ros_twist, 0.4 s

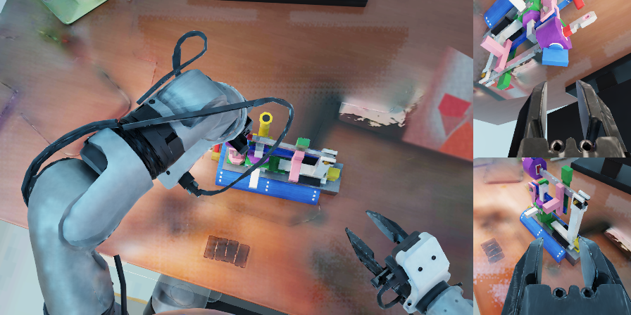R 225 -134 185, 55 76 -34, 81 -59 0, 33. L 313 63 226, 28 -13 -95, 50 86 3, 27. Camera 97 3 961, 22 6 -97, 26 -96 0

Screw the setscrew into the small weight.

right_twist: {linear: {x: 0.000, y: 0.000, z: 0.000}, angular: {x: 0.00, y: 0.00, z: 0.00}}
right_gripper: {position: 0.034}
left_twist: {linear: {x: -0.003, y: -0.010, z: 0.001}, angular: {x: 0.01, y: 0.05, z: 1.15}}
left_gripper: {position: 0.028}
